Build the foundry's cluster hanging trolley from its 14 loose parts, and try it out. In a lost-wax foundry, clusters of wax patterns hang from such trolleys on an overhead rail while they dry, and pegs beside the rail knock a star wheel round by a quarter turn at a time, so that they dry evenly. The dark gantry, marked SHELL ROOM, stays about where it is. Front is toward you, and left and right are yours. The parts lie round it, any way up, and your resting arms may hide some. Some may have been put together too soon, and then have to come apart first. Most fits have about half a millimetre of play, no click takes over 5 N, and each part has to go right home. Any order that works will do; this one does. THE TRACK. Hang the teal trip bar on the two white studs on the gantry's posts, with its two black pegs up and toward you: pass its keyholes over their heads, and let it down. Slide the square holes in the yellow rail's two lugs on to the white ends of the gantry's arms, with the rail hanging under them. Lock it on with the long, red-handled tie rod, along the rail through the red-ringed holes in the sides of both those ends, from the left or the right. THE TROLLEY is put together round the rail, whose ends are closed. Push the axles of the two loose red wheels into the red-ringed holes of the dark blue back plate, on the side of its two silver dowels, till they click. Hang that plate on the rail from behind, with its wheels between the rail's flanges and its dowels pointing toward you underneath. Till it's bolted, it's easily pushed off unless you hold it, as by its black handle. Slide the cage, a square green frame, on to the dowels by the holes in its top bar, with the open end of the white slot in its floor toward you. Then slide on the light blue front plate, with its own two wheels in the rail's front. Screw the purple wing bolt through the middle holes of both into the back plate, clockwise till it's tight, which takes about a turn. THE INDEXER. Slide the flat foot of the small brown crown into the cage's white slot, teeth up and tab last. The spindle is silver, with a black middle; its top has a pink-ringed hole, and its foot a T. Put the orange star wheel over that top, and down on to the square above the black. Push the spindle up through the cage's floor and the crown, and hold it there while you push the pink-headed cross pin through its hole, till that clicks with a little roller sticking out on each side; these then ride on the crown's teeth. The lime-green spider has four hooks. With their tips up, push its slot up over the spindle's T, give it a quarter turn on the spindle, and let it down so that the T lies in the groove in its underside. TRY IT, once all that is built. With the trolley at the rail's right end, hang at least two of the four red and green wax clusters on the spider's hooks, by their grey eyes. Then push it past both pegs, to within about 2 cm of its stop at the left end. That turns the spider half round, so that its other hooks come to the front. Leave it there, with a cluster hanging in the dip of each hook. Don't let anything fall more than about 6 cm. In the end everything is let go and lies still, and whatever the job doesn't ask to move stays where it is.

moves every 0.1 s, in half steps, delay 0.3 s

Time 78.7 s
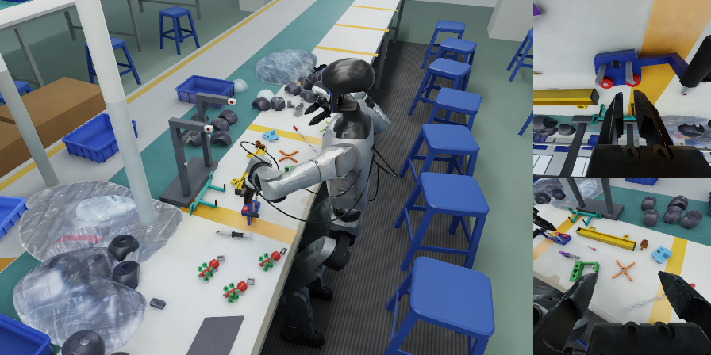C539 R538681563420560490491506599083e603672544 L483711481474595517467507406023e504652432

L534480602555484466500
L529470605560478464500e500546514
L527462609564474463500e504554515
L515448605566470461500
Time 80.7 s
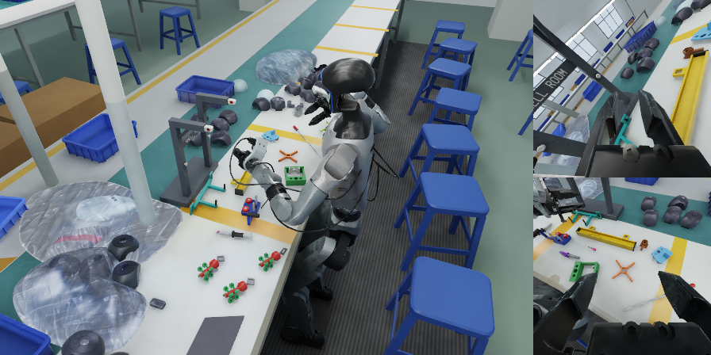C539 R538681563420560490491506599083e603672544 L471689520443510581570559541025e519687440

L462534414530442462500
L475544409528442460500e558532518
L483552407528442458500e559530525
L495558408524446459500
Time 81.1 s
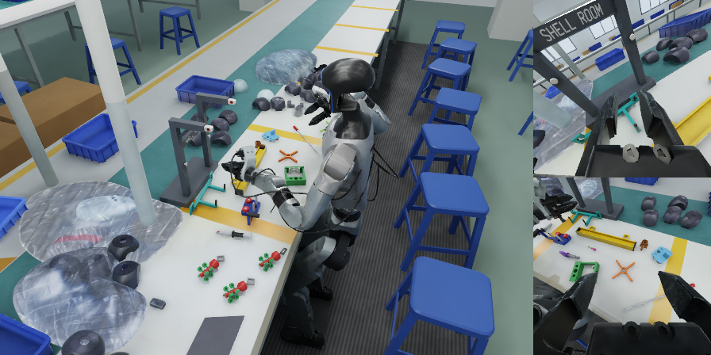C539 R538681563420560490491506599083e603672544 L461696505420515557559531574025e527693442

L502558413520450462500
L511546439514464470500
L514534460511476479500
L510512485505490491500
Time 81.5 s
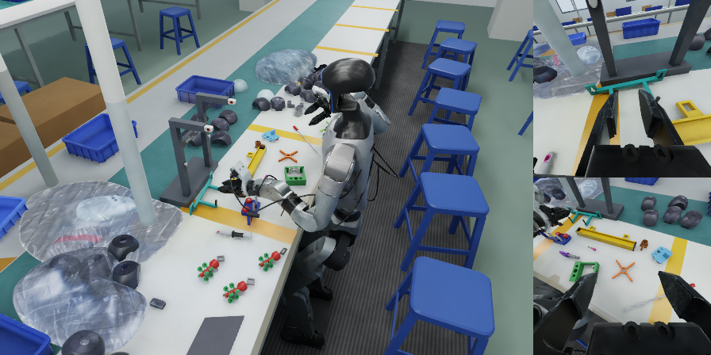C539 R538681563420560490491506599083e603672544 L459707490410530533537509592025e536697444

L508500501
L506490513
L506488515504504503500
L506488515504504503500
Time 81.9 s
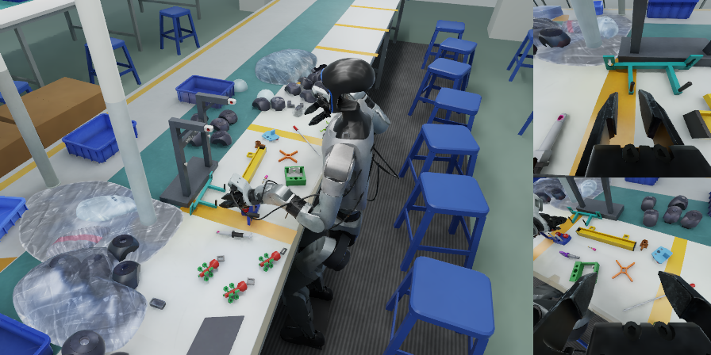C539 R538681563420560490491506599083e603672544 L460714481411540520522501597025e540699445

L506488517504504503500
L504492515
L505496511
L503498507
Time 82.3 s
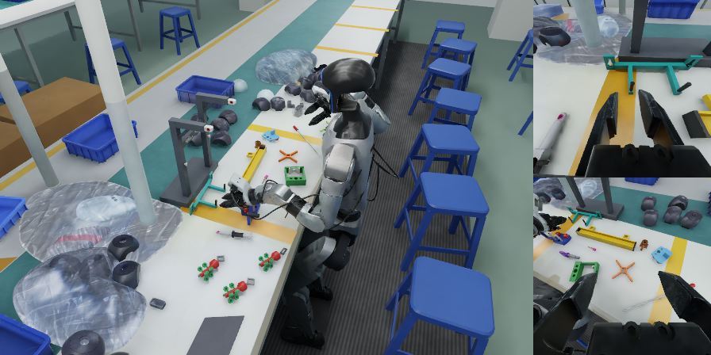C539 R538681563420560490491506599083e603672544 L461714481411540520522500598025e540699445

L501496504
hold
hold
hold
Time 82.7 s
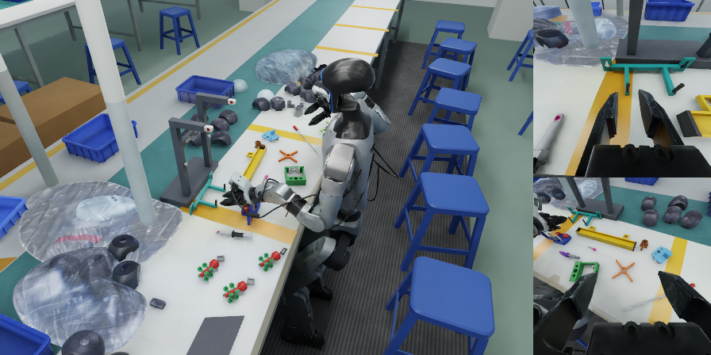C539 R538681563420560490491506599083e603672544 L461713483411539522523500597025e540699446

L485508504
L471516508
L458524510500502500500
L454528510
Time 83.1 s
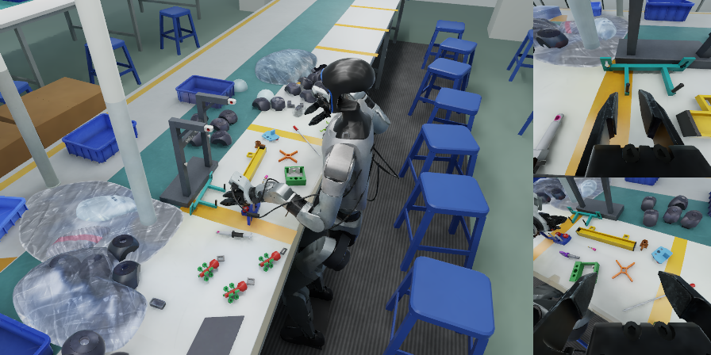C539 R538681563420560490491506599083e603672544 L461713483411540522523500597025e539699446

L449528507
L447528504
L449528505
L451528503
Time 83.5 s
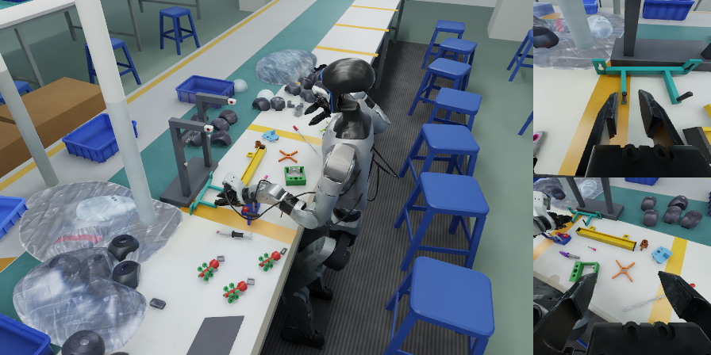C539 R538681563420560490491506599083e603672544 L453717486411540524525498597025e533697449

L460522500
L468518497
L482508497
L490502497
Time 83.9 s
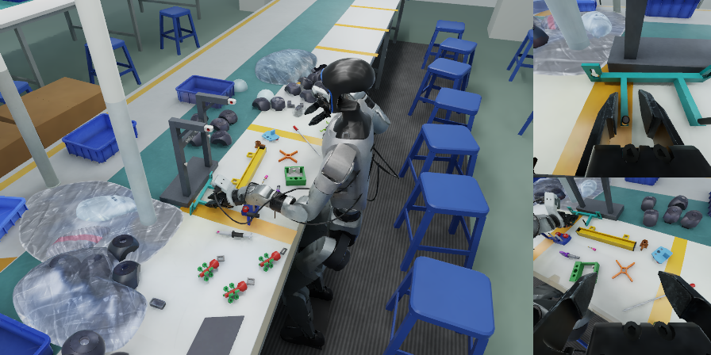C539 R538681563420560490491506599083e603672544 L445721488411540523525498597025e527695453

L494496497500500502476
L494494497499500504476
L494494497500500502488
L494494497500500502492
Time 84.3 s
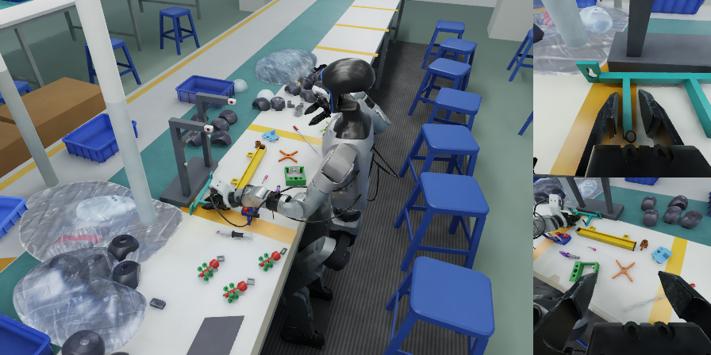C539 R538681563420560490491506599083e603672544 L444723488412541523524498597019e525693454

L494494497500500502492
L496496499500500502492
L498496500
hold
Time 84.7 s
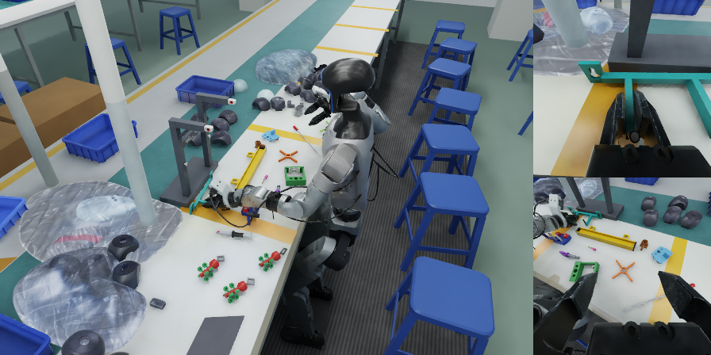C539 R538681563420560490491506599083e603672544 L443723488411540523524498597009e525693454

L498496500
hold
hold
hold
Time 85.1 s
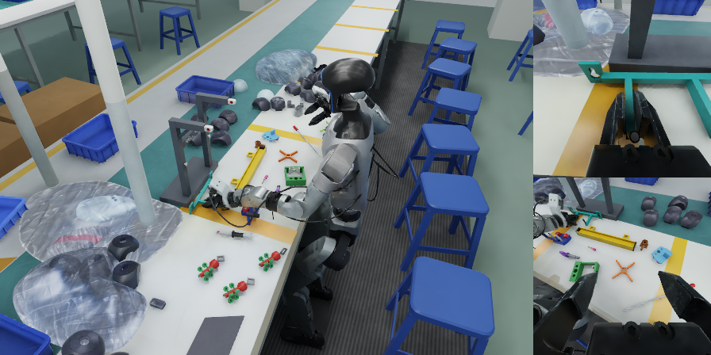C539 R538681563420560490491506599083e603672544 L443722488411540523524499597009e525693454

hold
L500482502
L500464500
L502446498
L505442495505500495492
L515436466523496483492
L525432439538492473492
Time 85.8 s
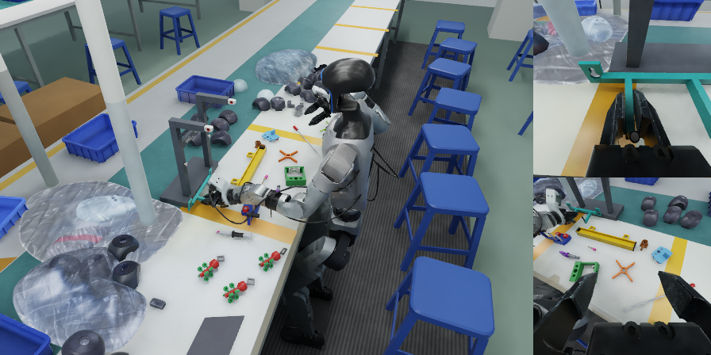C539 R538681563420560490491506599083e603672544 L442717488411538523525499597009e525693453

L546416460529492480492
L565408499511498492492
L561418555484508498492
L544428587466514499492
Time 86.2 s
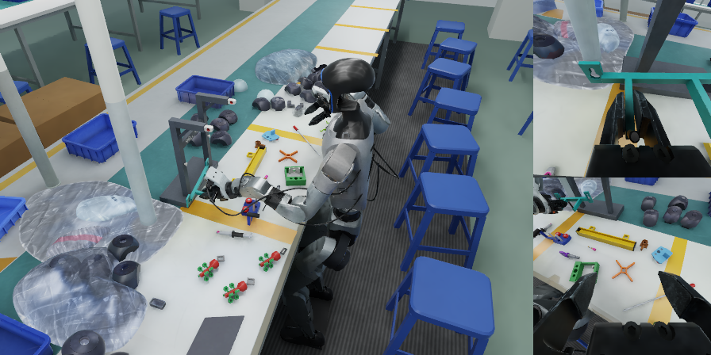C539 R538681563420560490491506599083e603672544 L445703480413543524519483597009e524693452

L508452598467516493492
L487474593472516484492
L467504558480510483492
L463518531488504486492
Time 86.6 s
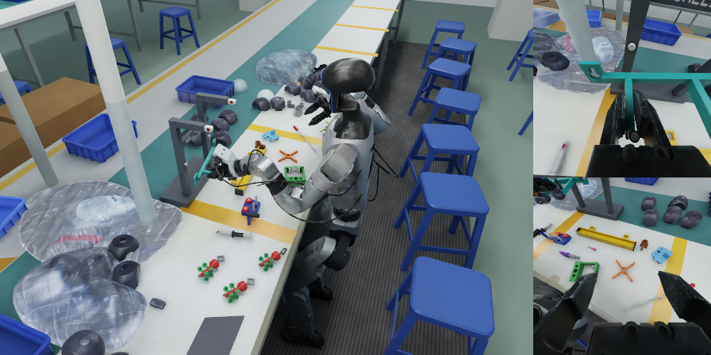C539 R538681563420560490491506599083e603672544 L451687491413543525523491597009e520690458

L477524509493500491492
L491512509
L501508506
L501504506
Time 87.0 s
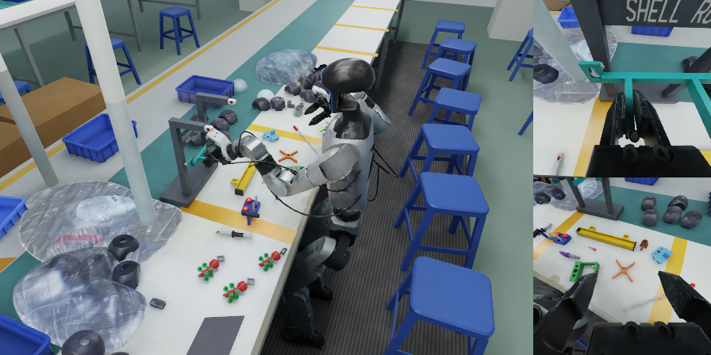C539 R538681563420560490491506599083e603672544 L446685500417551525528498596009e512681465

L501502504
L503502505
L501500504
hold
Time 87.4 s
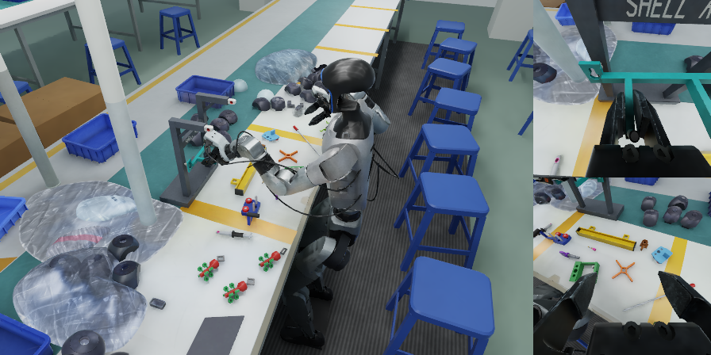C539 R538681563420560490491506599083e603672544 L445686501418552525528498596009e512680465

hold
hold
hold
hold
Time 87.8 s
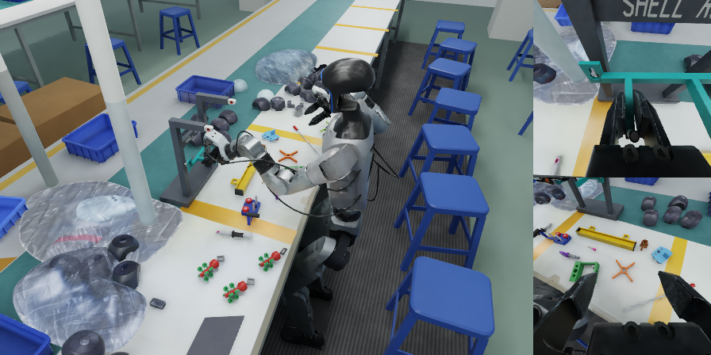C539 R538681563420560490491506599083e603672544 L445686501418552525528498596009e512679466

L498500502
L493500503500502502492
L490498503499502504492
L488496502
L486496500
L486498502
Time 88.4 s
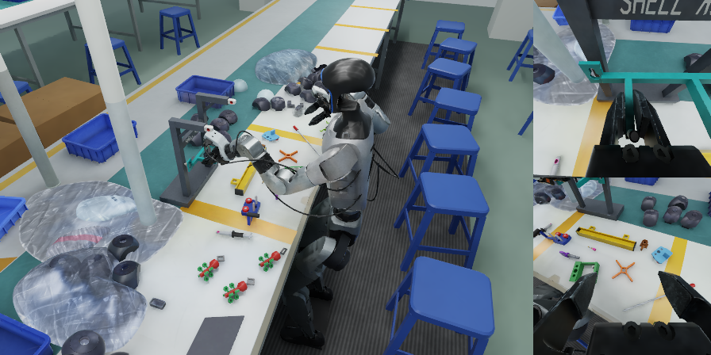C539 R538681563420560490491506599083e603672544 L445686502419552525529499596009e511679466

L486498500
L500500500500500500492
L500500500
L502498500
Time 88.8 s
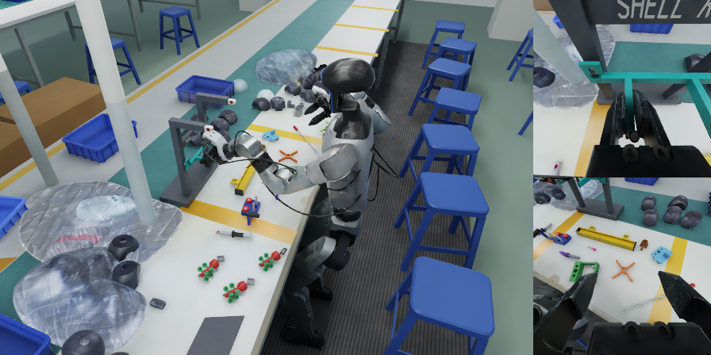C539 R538681563420560490491506599083e603672544 L443686502418552525530500596009e511678465

hold
hold
hold
L501496494
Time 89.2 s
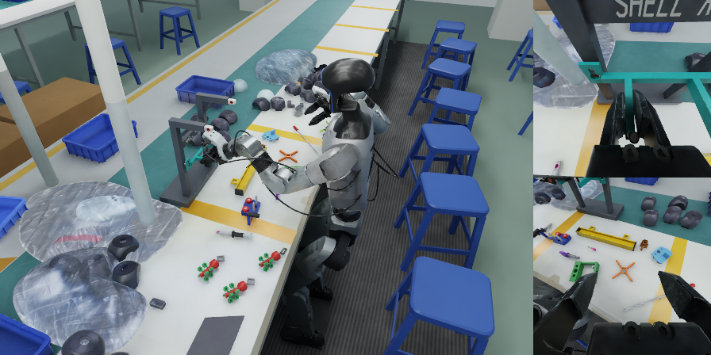C539 R538681563420560490491506599083e603672544 L444686503418552525530501595009e511678465

L503494490502498502492
L503496490
L501500492
L501502496
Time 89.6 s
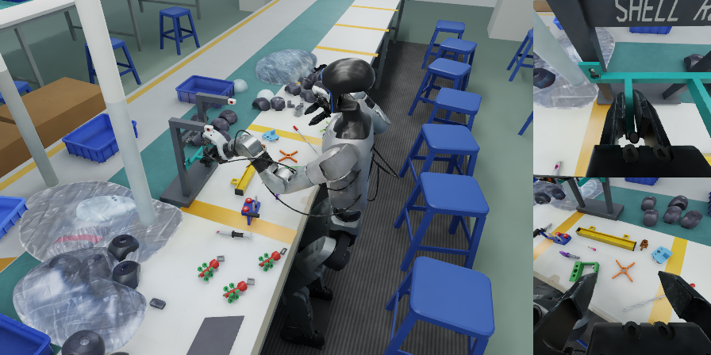C539 R538681563420560490491506599083e603672544 L444685502418551526530500595009e511678465

L501502496
L501502496
L501504496
hold
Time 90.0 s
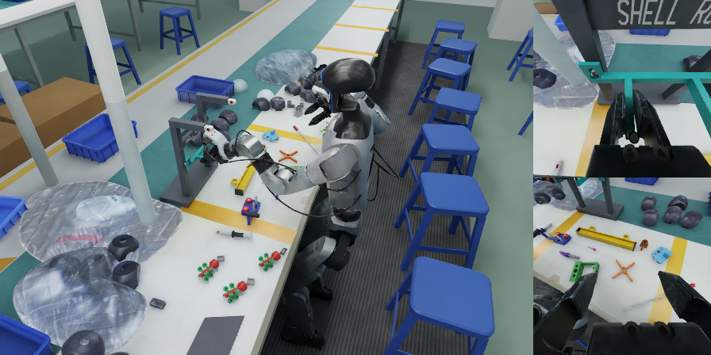C539 R538681563420560490491506599083e603672544 L444685502417550526530500595009e511679465

hold
hold
hold
L496500501500500498492
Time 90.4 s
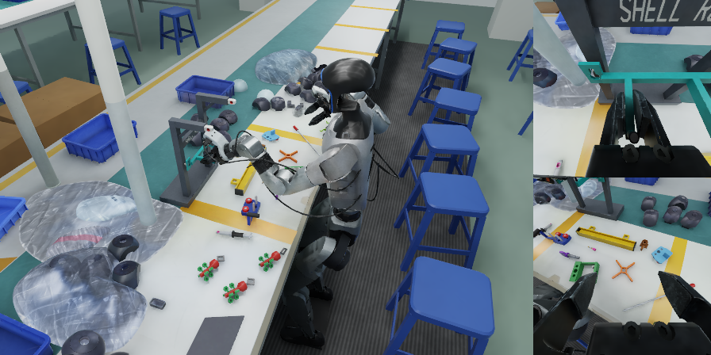C539 R538681563420560490491506599083e603672544 L444685501417551525529500596009e511679465

L493502503499500496492
L490502503
L490500503
L490498503
L488494502
L500500500500500500492
L500500500
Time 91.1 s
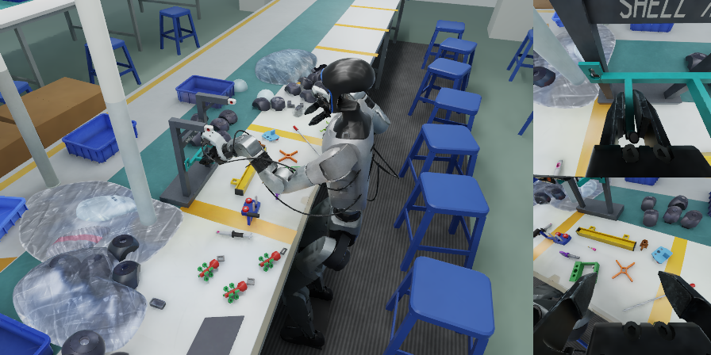C539 R538681563420560490491506599083e603672544 L443686502419553525530500595009e510678465

L502498498
hold
hold
hold
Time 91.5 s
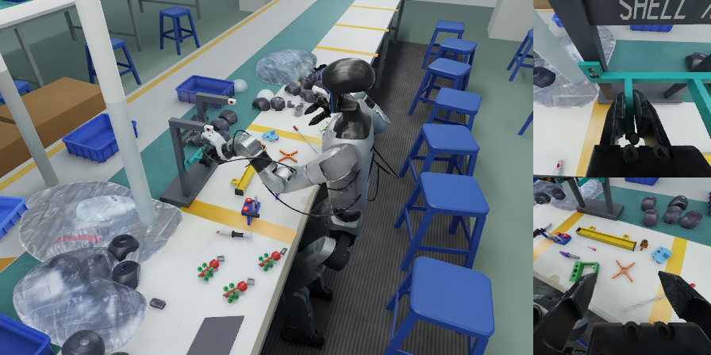C539 R538681563420560490491506599083e603672544 L443686502419553525530500595009e510677465

hold
L504500501
L508498499500500502492
L508498499
L504498501
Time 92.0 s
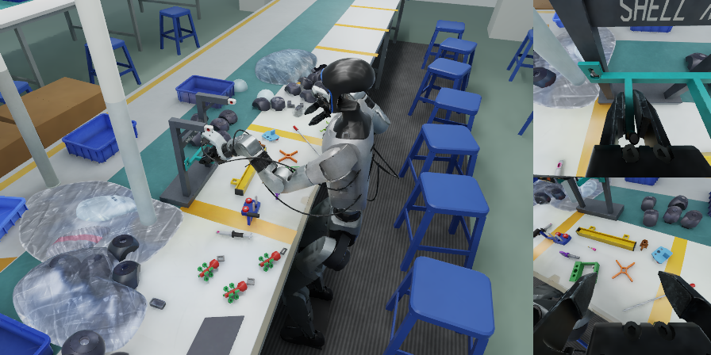C539 R538681563420560490491506599083e603672544 L443686502419553525530501595009e510678465

hold
hold
hold
L497500504
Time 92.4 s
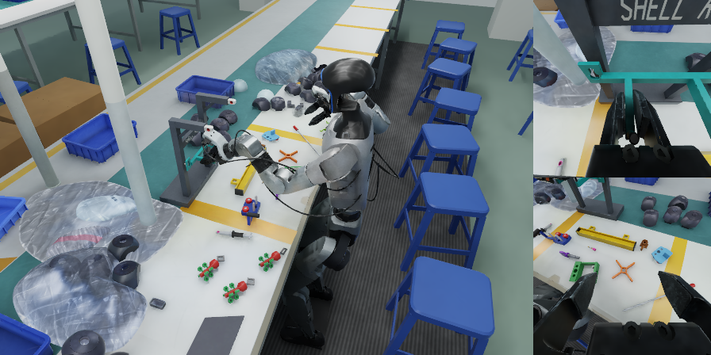C539 R538681563420560490491506599083e603672544 L444686501418552525529501596009e511678465

L495502505500500498492
L491500507
L489496505
L492496503
L494496501
L500500500500500500492
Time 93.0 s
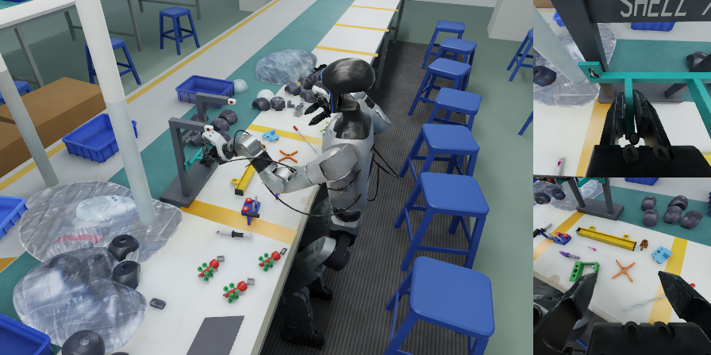C539 R538681563420560490491506599083e603672544 L443686502419554524529501596009e510678466

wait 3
L499498496
L497498493
L499496496
L498496498
L500496502
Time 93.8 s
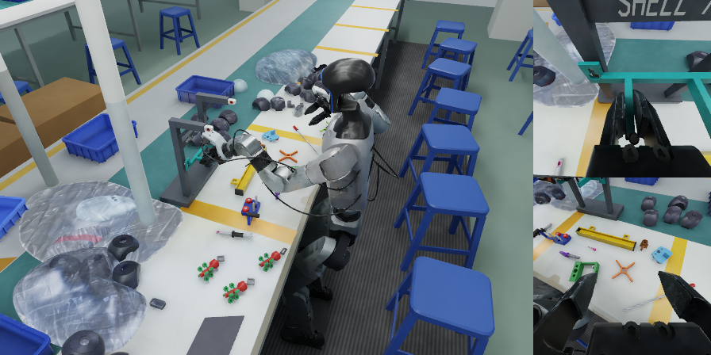C539 R538681563420560490491506599083e603672544 L443686502419554524530501596009e510677466

L501498506
L501500506
L501502504
L498502502
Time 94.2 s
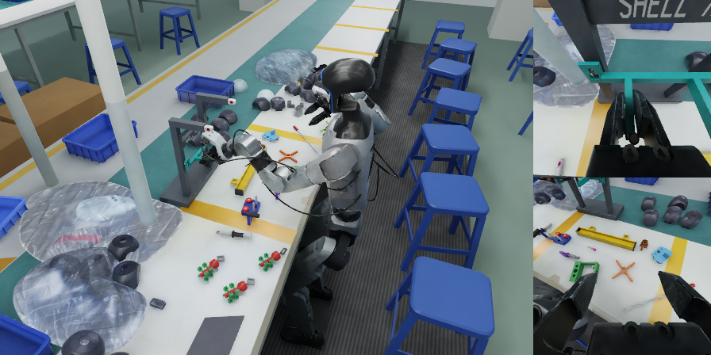C539 R538681563420560490491506599083e603672544 L443686502419554525530501595009e510677466

L498504500
L498504498
L497504493
L497500492
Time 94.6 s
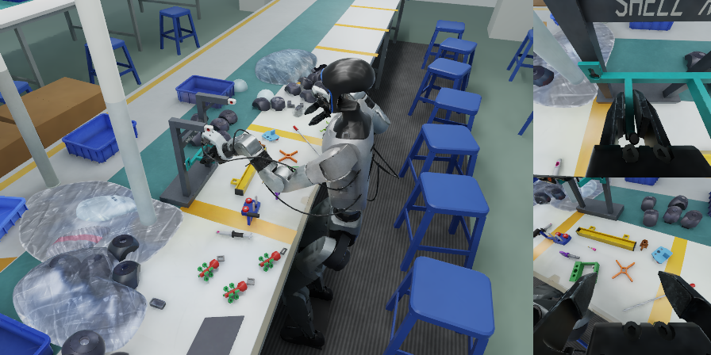C539 R538681563420560490491506599083e603672544 L444686503420554525530500595009e510677466

L497496493
L498494498
L500496502
L500496502
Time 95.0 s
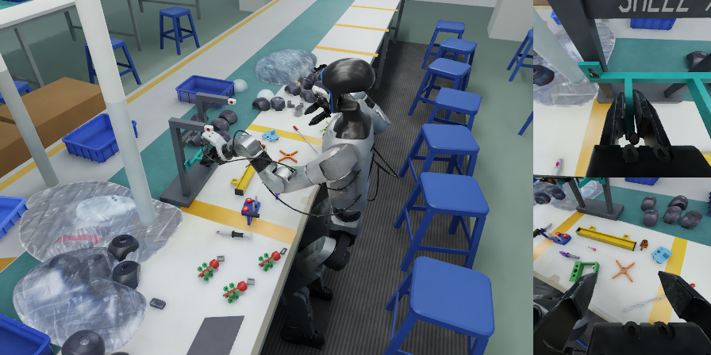C539 R538681563420560490491506599083e603672544 L443687502420554525530500596009e510677466

L500496502
L500496502
L498496502
L498496502
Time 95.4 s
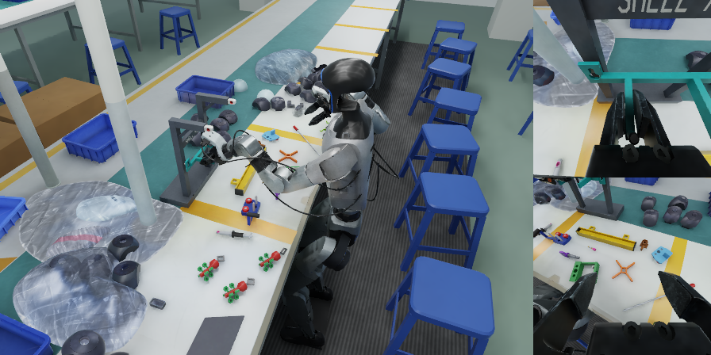C539 R538681563420560490491506599083e603672544 L444687502420554525530500595009e510677466

hold
hold
hold
L498496498
L500494498
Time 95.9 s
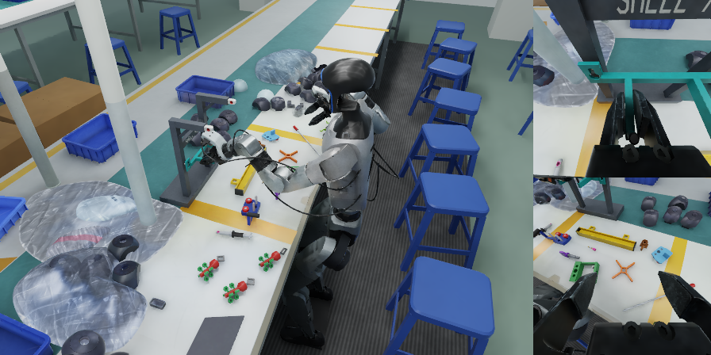C539 R538681563420560490491506599083e603672544 L444687502420554525530501595009e510677466

L500494500
L500494500502500502492
L500496500
L500496500
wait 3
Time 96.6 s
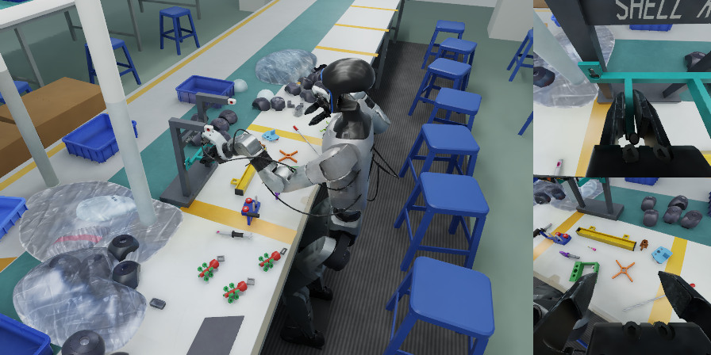C539 R538681563420560490491506599083e603672544 L444686502419554525530501595009e510677466

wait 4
L498500498
L499498496498498500492
L499498496
L499498496
L498498500
L496496501
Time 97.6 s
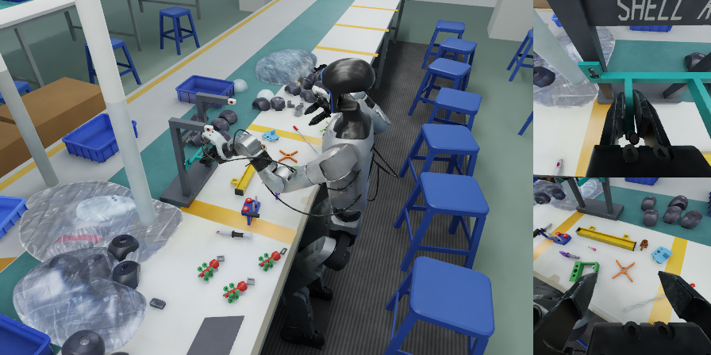C539 R538681563420560490491506599083e603672544 L443686502419553525530500596009e510677466

L496498501
L496500501
L494500499
L494500501
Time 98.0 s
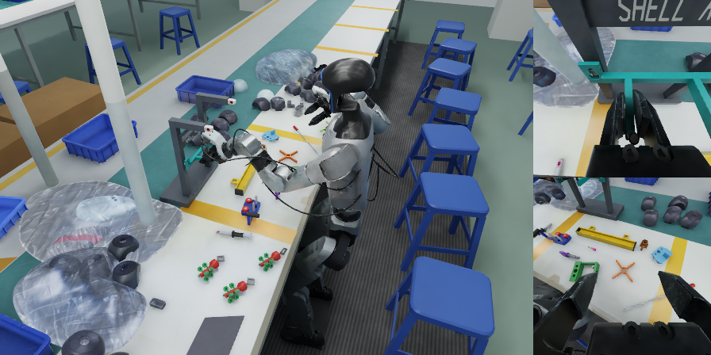C539 R538681563420560490491506599083e603672544 L443686502419554525529501596009e510677466

L500500500
L500500500
hold
hold
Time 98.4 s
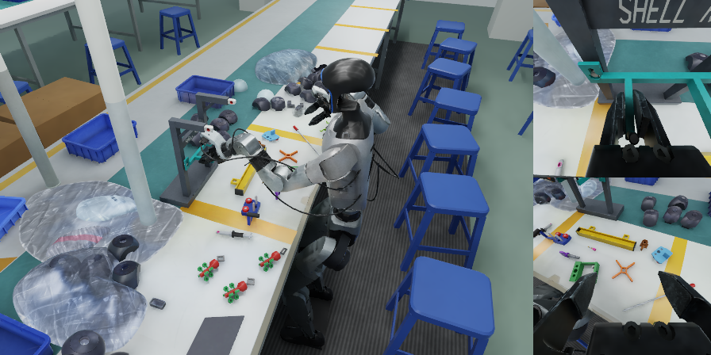C539 R538681563420560490491506599083e603672544 L443686502419554525530500595009e510676466

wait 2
L500502500
L500504500
L498504500
L498504500
L496504501
L496504501
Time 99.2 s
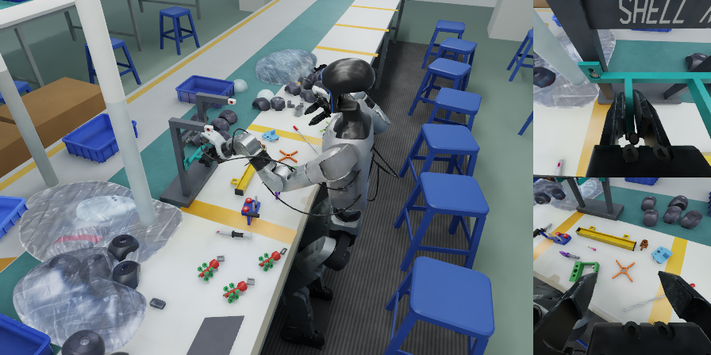C539 R538681563420560490491506599083e603672544 L443685502419554525530500596009e510676466

L498504502
hold
hold
hold
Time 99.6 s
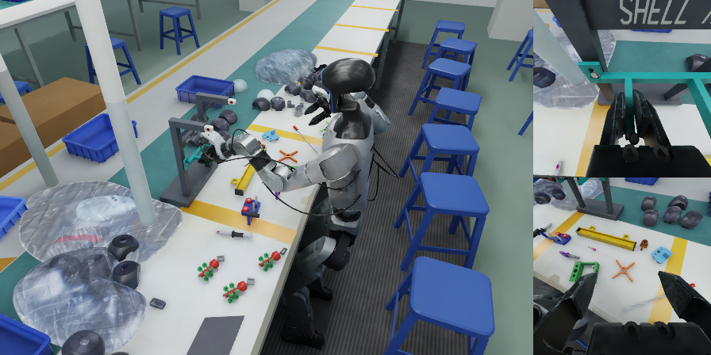C539 R538681563420560490491506599083e603672544 L442686502419553524529500596009e510676466

hold
L498502500
hold
L496502499
L496502499
L496500499
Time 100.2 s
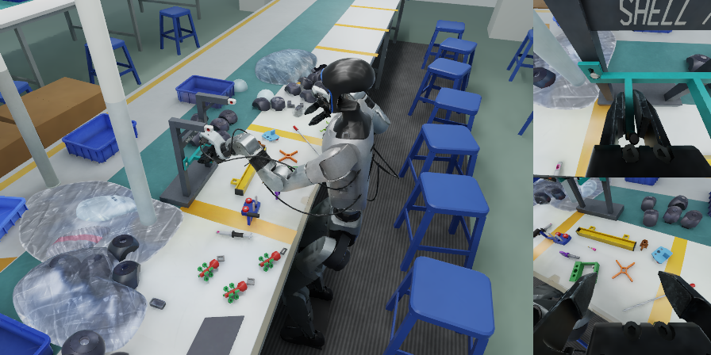C539 R538681563420560490491506599083e603672544 L442686502419553524529500596009e509676466

L494500499
L496498499
L496498499
L498496500
